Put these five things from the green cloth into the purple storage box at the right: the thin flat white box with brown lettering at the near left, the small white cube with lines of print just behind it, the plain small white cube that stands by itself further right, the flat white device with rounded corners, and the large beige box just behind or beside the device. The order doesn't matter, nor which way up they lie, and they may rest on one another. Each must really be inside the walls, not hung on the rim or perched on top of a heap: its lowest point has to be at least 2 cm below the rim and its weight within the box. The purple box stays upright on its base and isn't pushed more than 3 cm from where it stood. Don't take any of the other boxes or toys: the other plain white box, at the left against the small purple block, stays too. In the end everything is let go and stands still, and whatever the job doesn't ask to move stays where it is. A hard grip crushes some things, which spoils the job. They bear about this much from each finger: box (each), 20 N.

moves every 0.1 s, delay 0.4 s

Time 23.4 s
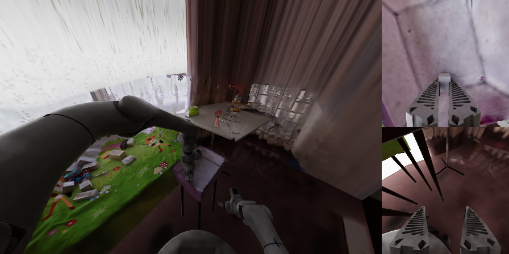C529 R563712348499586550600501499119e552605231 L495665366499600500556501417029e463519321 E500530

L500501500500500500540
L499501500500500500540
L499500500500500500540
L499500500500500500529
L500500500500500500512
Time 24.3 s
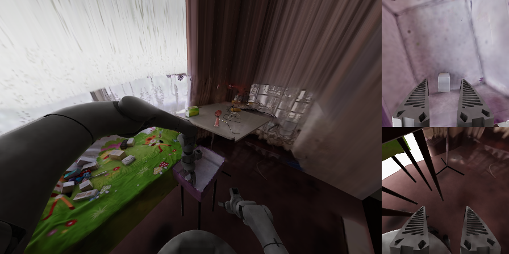C529 R563712348499586550600501499119e552605231 L495665366500600500556500417102e463519321 E500530

L491445503500494497500e463463500
L487410507502492495500e442443495
L485419508503495495500e448450490
L489459506503498498500e473475493
L495488503
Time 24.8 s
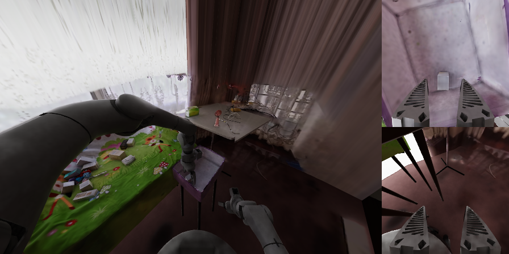C529 R563712348499586550600501499119e552605231 L495664365500600499557499418103e462518321 E500530

L499498500
hold
hold
hold
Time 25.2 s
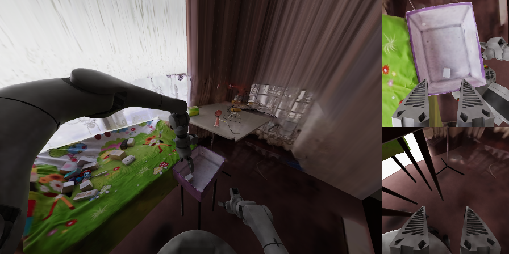C529 R563712348499586550600501499119e552605231 L492637367506600502562498422103e444501319 E500530

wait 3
L490497505500498501500e497498499
L461491518502493503500e488492496
L421481535505487506500e474484491
L386469542508481508500e461478485
L358459538509475509500e450474477
L341453521508471508500e443474468
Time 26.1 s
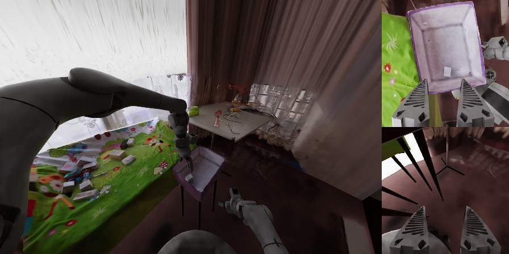C529 R563712348499586550600501499119e552605231 L488636368505600503564499423103e442500318 E500530

L404469509505481504500e464485478
L403471495505480502500e462487473
L371474468503472502500e448488459
L362478447503467499500e439493447
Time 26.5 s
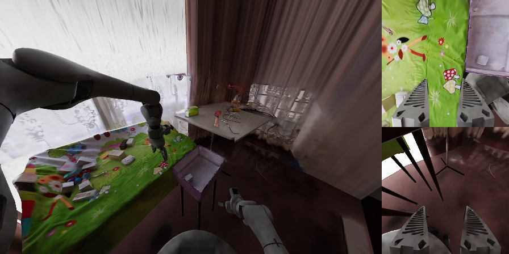C529 R563712348499586550600501499119e552605231 L439625381490599511582514445103e427493312 E500530

L388494432502469495500e442502443
L419511425501472492500e449511443
L450525426500476490500e458519448
L477532435499480489500e467524455
